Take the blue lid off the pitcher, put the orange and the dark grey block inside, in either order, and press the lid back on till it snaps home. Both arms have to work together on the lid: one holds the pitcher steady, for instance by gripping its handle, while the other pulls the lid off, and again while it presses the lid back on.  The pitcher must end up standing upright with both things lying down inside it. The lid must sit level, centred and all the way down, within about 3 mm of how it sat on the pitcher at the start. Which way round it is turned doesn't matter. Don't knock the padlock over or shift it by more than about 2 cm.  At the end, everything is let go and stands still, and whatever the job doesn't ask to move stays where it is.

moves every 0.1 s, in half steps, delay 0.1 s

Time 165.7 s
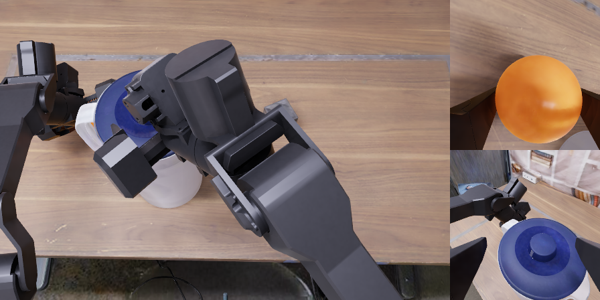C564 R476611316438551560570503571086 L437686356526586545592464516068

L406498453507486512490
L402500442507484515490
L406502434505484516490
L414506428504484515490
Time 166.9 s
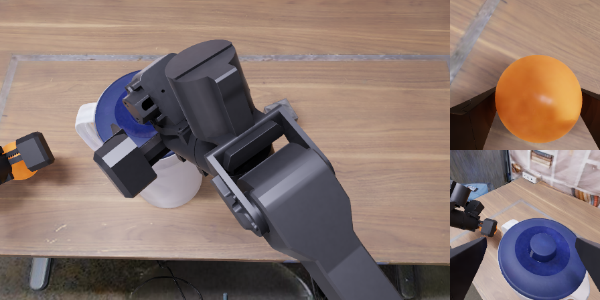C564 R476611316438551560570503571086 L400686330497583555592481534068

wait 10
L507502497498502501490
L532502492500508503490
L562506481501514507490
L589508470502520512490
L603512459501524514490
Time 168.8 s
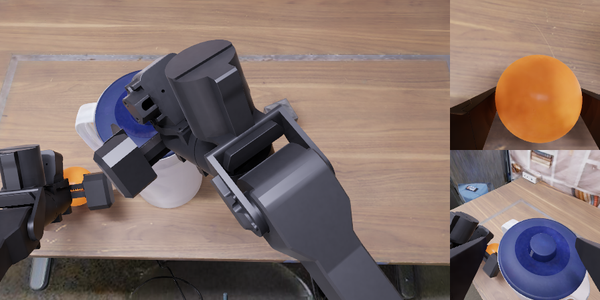C564 R476611316438551560570503571086 L431689316501582557599493509068

L568520435504522512490
L548516448503516510490
L528510467501510504490
L510504487
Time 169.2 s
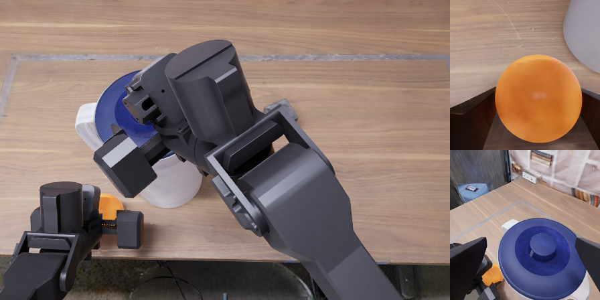C564 R476611316438551560570503571086 L443692305503580559600500495068

L502504493
L500502497
L500504497
L500504497
L497504497
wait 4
L502502499500500500520
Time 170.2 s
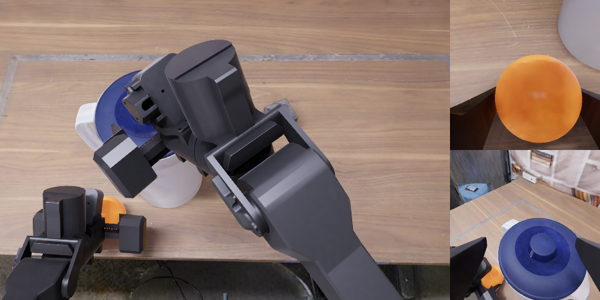C564 R476611316438551560570503571086 L444692304504580560600500494068

L500502497498500501520
L500502497500500500519
L500496503
L499494506
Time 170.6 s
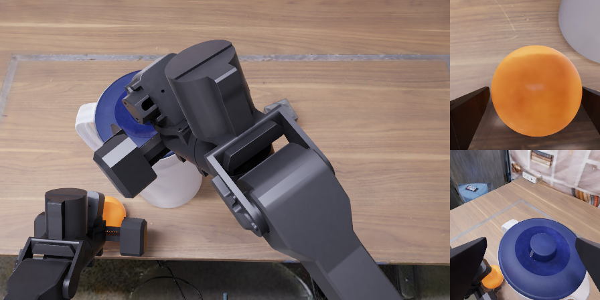C564 R476611316438551560570503571086 L444694303504581558600501493088

L500496503
hold
hold
hold
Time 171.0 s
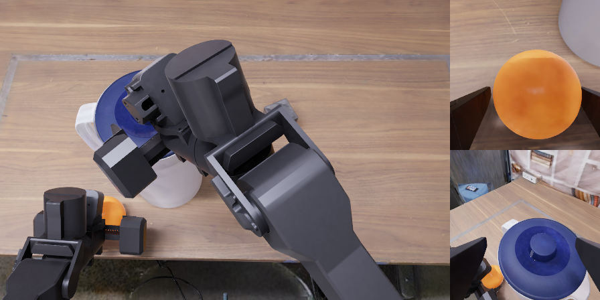C564 R476611316438551560570503571086 L444693304503581559600501493086

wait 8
L498498501503500500500
L499490508512502496500
L500478513522502492500
L498466514532502489500
L497460512538502490500
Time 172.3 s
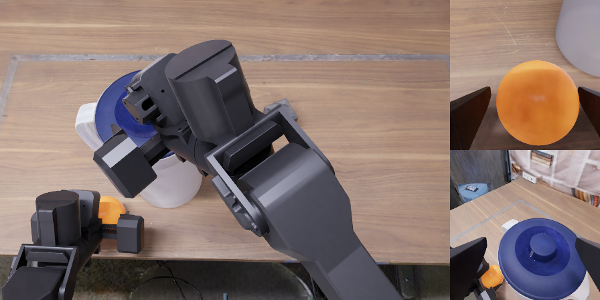C564 R476611316438551560570503571086 L444690306507574567600498493086

L498454510541504490500
L497456505537504491500
L497460500529504495500
L497476497519502498500
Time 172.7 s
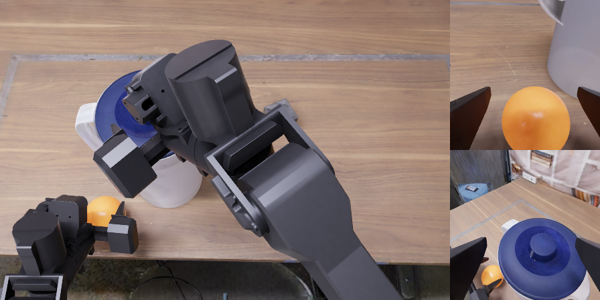C564 R476611316438551560570503571086 L443681308512553584599494489086

L499490498507500499500
hold
hold
hold
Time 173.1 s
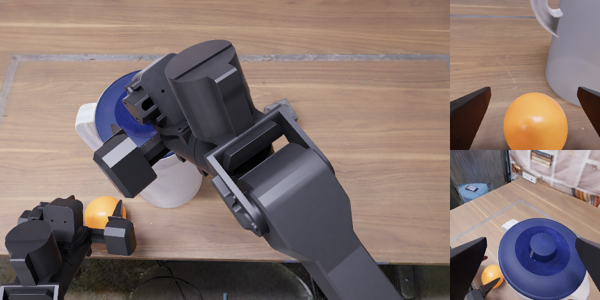C564 R476611316438551560570503571086 L443679308513548586599494489086

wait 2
L501490504506502498500
L497460515519502492500
L493424526536504487500
L490396529547506485500
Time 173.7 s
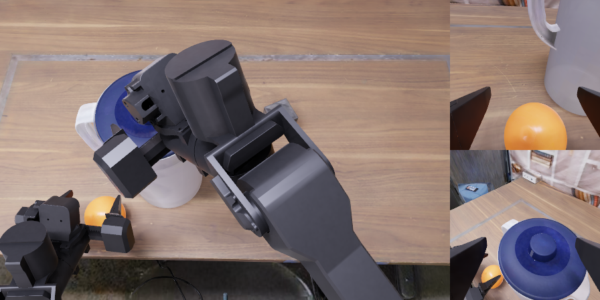C564 R476611316438551560570503571086 L443674310515540590599492487086

L488390520550506488500
L489404509542506492500
L494436502527506496500
L497472500513502500500
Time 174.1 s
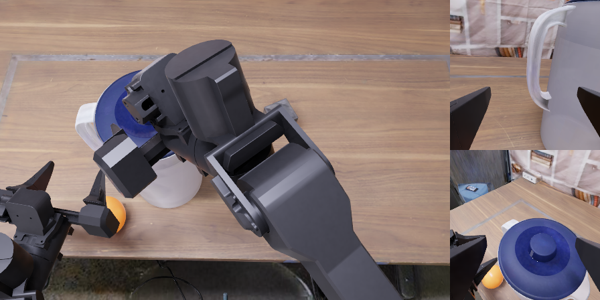C564 R476611316438551560570503571086 L440654314521510597597489480086

L500496500
hold
hold
hold
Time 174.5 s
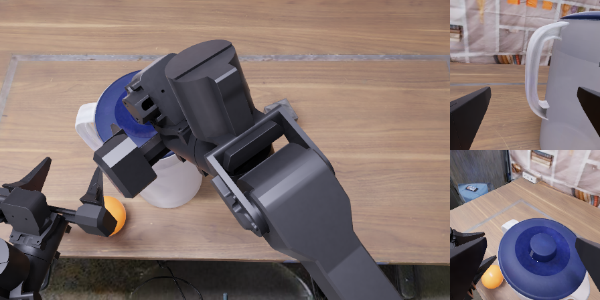C564 R476611316438551560570503571086 L441652314521506597597489479086

R498512507 L500498500500500500460
R497518515503500503500 L500500500500500500460
R496518511 L498500501500500500465
R497516512504500505493 L501498507500502500486
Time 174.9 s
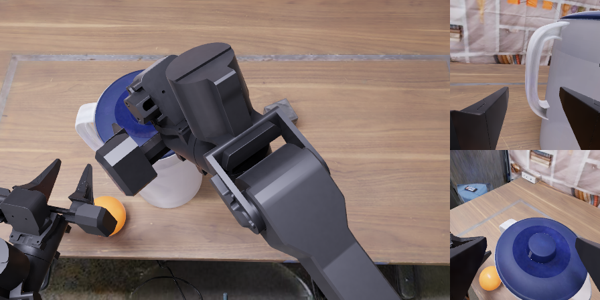C564 R476614318438550560571503571086 L440652314521506597597489479040

R496518514505498503493 L501498514500500500507
R497514512 L500498513
R498516514503500503500 L501498514
R497518515504500505495 L501498517
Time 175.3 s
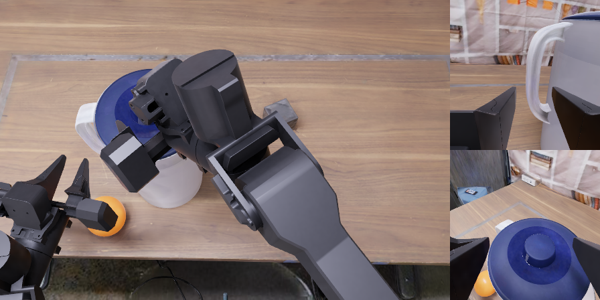C564 R475617320436547561570502571080 L441652317521506597597490479035

R496516511 L500498513
R498516510503500503500 L503500516
R498516510 L506500523
R494518512503500503500 L507500531
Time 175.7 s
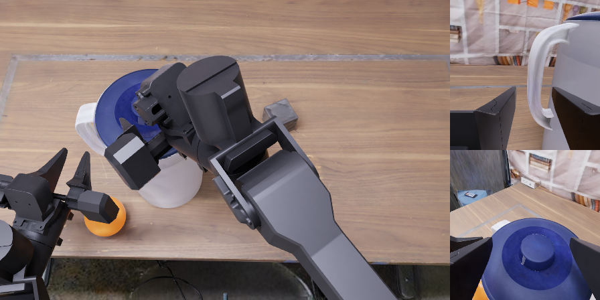C564 R474620322435544562570502571075 L441652320521506597597490479035

R499510508 L502500519
R498510507503500503494 L503500516
R496510508503498503494 L505500519
R498512510 L506500523
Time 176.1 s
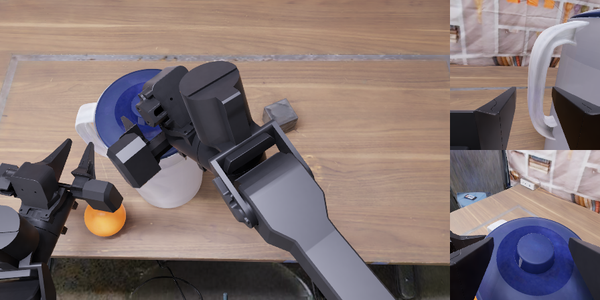C564 R474623324435542563570502571072 L442652324521507597597490479035

R500510510503500500500 L505500522
R499510506 L502500512
R498508504 L502498512
R498506504501500502500 L503502513
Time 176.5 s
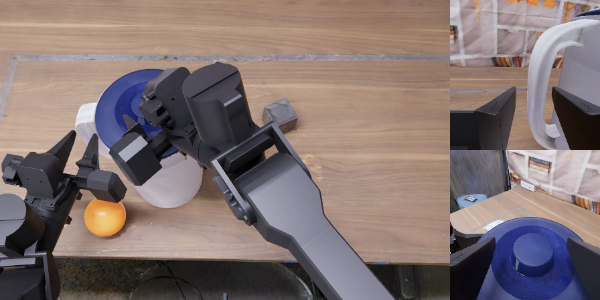C564 R474625325434541563570503572069 L443652328522507597597490479035

R498506504 L503500516
R498508504 L503502513
R498506504501500502500 L503500513
R497508503 L502500512
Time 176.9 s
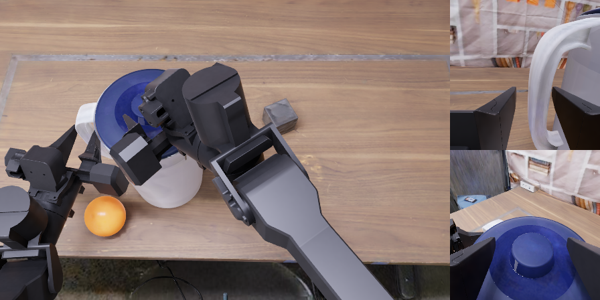C564 R473626326434540563570502572069 L443652330521506597597490479035

R498506504 L500500510
L502500506
R498504501 L500502503
R496508501
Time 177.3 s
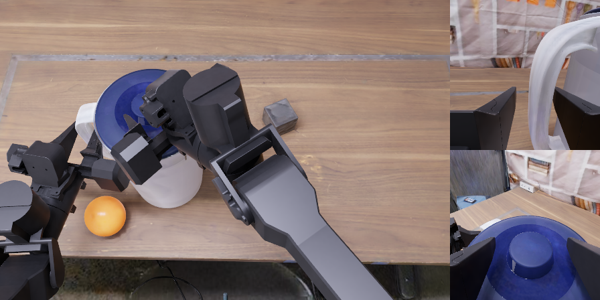C564 R473627327434539564570502571069 L444652332521507597597490479035

R495510504
R497510503
R497508503
R497508503
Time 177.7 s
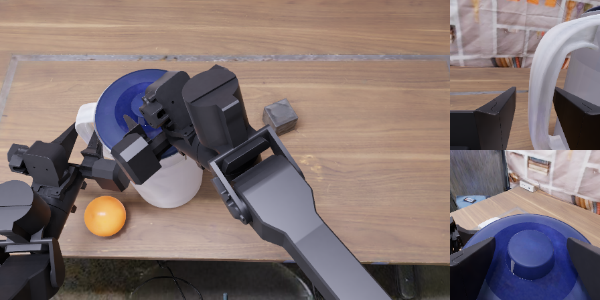C564 R473628327434539564570502571069 L444652332521507597597490479035

R497508503
R497510503
R497510503
R498506501
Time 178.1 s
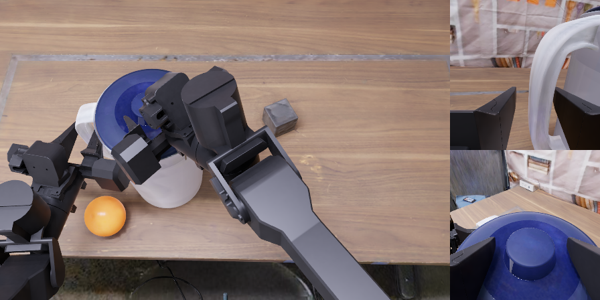C564 R472630328434539564570502571069 L444652332521507597597490479035

hold
hold
hold
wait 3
R499500498500500500460 L500500500500500500465
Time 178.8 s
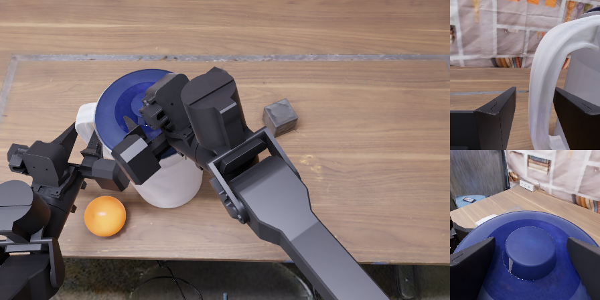C564 R472630328434539564570502571069 L444652332521507597597490479035

R500502500500500500460 L502498499500500500465
R500502500500500500460 L500500500500500500480
R500498500501500502460 L497498500500500500486
R501502502500500500460 L502500499499500498486
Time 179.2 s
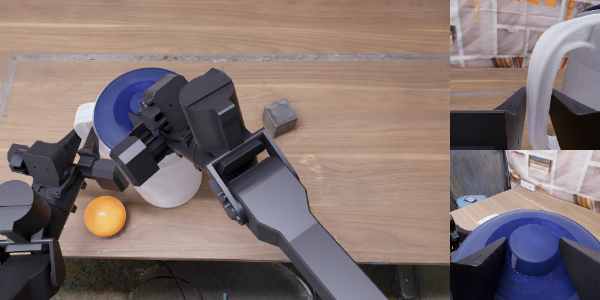C564 R472631328433539563569502572046 L444652332521507598597490480016

R501500502500500500460 L500498500500500500486
hold
hold
hold
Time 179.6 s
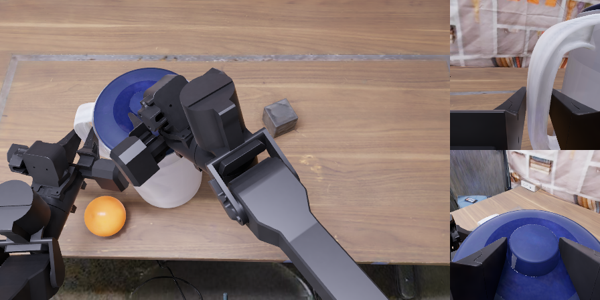C564 R472630328433538563569503572046 L444652332521507597597490480016

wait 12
R500492500
R500484500
R500476500
R500470500
R500464500
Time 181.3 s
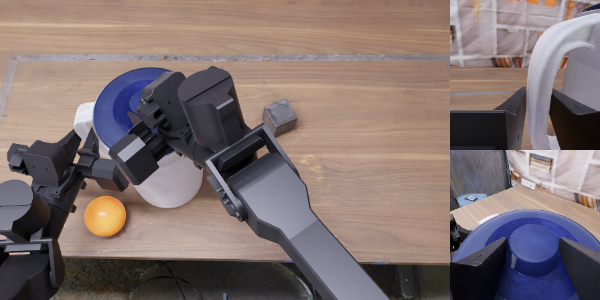C564 R472630328433541562569503572046 L444652332521507597597490479016

R502456499
R503456500 L499506498
R502452499 L500506500
R504448499505500503490 L500508500
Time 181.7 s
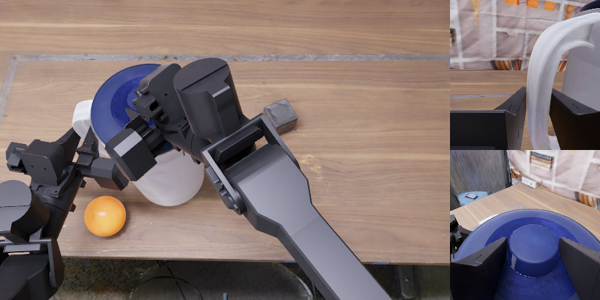C564 R471627328434543561569504572046 L444650332522505598597490479016

R504442499505500503490 L500510500
R504438499507500505490 L499512498
R504434499508502504490 L499512498
R504434499509502505490 L497516500
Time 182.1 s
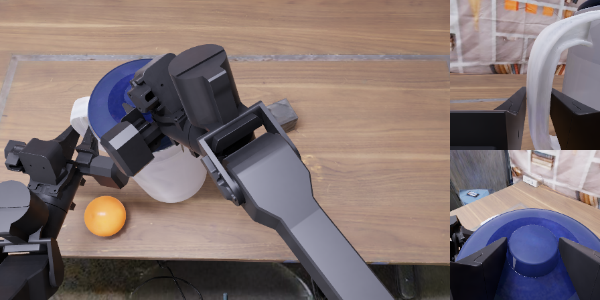C564 R471624328434545560569504573046 L444648332522502598597490479016

R506442498509500505490 L497520500
R500482497
R494506499
R496500498
